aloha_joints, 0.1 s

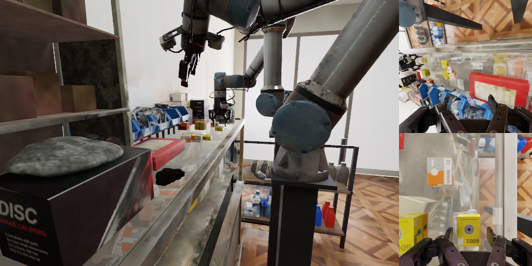R joints 56 -87 138 -141 -90 -122, 378 -402 33, 0 1 -100, -100 1 0, 68. L joints 79 -119 133 -130 -118 -17, 363 252 293, 31 -53 -79, 9 84 -54, 74. Camera 105 1018 264, 27 -94 -19, -96 -27 0
[1.381, -2.083, 2.319, -2.270, -2.054, -0.292, 0.84, 0.985, -1.518, 2.415, -2.462, -1.579, -2.134, 0.77]

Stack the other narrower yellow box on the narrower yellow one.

[1.381, -2.083, 2.319, -2.270, -2.054, -0.292, 0.84, 1.091, -1.620, 2.390, -2.338, -1.582, -1.739, 0.84]
